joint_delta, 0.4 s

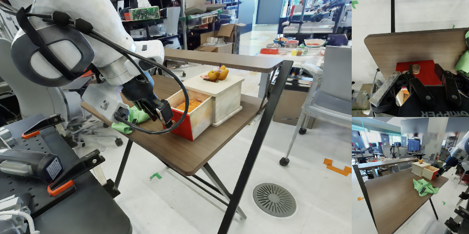R joints -27 35 14 -140 1 197 -19, 547 -95 62, 40 2 -92, -2 100 2, 55. Camera 305 -459 323, 54 67 -50, 74 -67 -9

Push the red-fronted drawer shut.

R507512490512503515501499
